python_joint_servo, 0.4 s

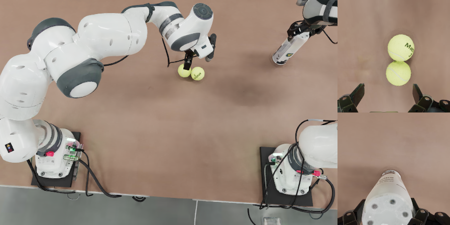R joints -9 3 7 -129 -1 133 -9, 529 -537 183, 0 -2 -100, 18 -98 2, 76. L joints -61 39 7 -87 1 126 41, 425 -37 110, 8 6 -99, -99 9 -7, 85. Camera -160 24 1071, 31 1 -95, 7 -100 1
right.servo_j([-0.149, 0.060, 0.123, -2.257, -0.024, 2.324, -0.164])
right.gripper.move(0.076)
left.servo_j([-1.068, 0.688, 0.115, -1.515, 0.020, 2.205, 0.708])
left.gripper.move(0.085)

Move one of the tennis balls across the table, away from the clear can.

right.servo_j([-0.156, 0.072, 0.115, -2.265, -0.002, 2.344, -0.207])
right.gripper.move(0.036)
left.servo_j([-1.018, 0.646, 0.072, -1.587, -0.070, 2.237, 0.713])
